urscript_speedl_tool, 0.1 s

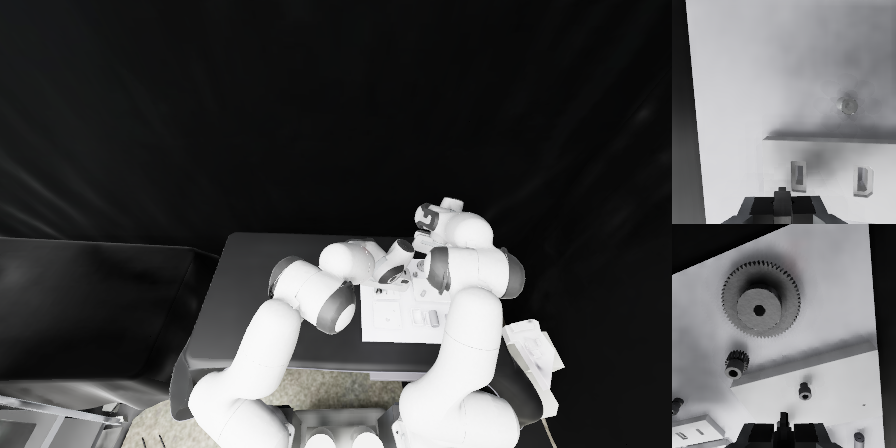R 424 986 646, -18 85 -49, 94 0 -35, 10. L 191 1045 543, -23 97 -12, 97 22 -5, 8. Camera 1089, 1 75 66, 100 -1 0

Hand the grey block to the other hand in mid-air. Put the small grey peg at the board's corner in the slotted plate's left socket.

speedl(in_tool([0.000, 0.000, 0.000, 0.00, 0.00, 0.00]), a=5) # right
rq_move(255) # right
speedl(in_tool([0.000, 0.000, 0.000, 0.00, 0.00, 0.00]), a=5) # left
rq_move(255) # left
